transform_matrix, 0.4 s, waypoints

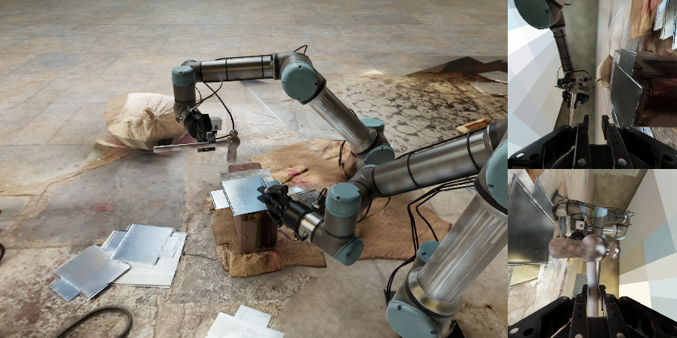R 588 3 331, -41 91 0, -12 -6 99, 22. L 431 146 246, 67 -74 0, 0 -1 -100, 25. Camera 449 1071 908, 1 -85 -53, -100 -1 0
right matrix: -0.902 -0.124 -0.413 0.588 -0.409 -0.059 0.911 0.003 -0.137 0.991 0.002 0.331; gripper: 0.022
left matrix: -0.743 0.000 0.669 0.431 -0.669 -0.006 -0.743 0.146 0.004 -1.000 0.005 0.246; gripper: 0.025

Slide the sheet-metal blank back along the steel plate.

right matrix: -0.902 -0.124 -0.414 0.588 -0.409 -0.059 0.910 0.003 -0.137 0.991 0.003 0.330; gripper: 0.000
left matrix: -0.260 0.003 0.966 0.352 -0.966 -0.003 -0.260 0.079 0.002 -1.000 0.004 0.244
